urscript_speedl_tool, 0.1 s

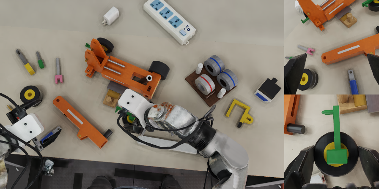R -26 893 231, -49 85 22, 51 7 86, 56. L -229 804 210, 53 58 62, 53 35 -77, 82. Camera 935, 0 95 32, 100 0 0

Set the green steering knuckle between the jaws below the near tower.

speedl(in_tool([0.139, -0.032, -0.068, 0.64, 0.52, 0.51]), a=5) # right
rq_move(130) # right
speedl(in_tool([0.000, 0.000, 0.000, 0.00, 0.00, 0.00]), a=5) # left
rq_move(0) # left
